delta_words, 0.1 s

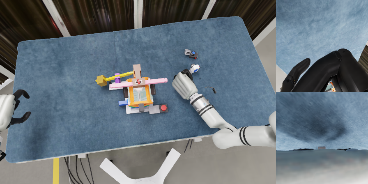R 224 733 350, 34 76 55, -84 -2 55, 27, tips -18 96 109, -35 120 134, -30 86 77, -42 86 60, -61 81 54. L -377 581 173, 41 83 38, -4 -40 92, 45, tips 12 90 118, 34 127 143, 31 83 84, 45 84 67, 61 81 58. Camera 760, 0 93 36, 100 0 0

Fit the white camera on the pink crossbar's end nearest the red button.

R right 4 down 3 away 5 tipaway 1 tipright 2 open 8t500500500i500499500r500500500 L right 0 tipaway 0 open 6t500500500i500499500
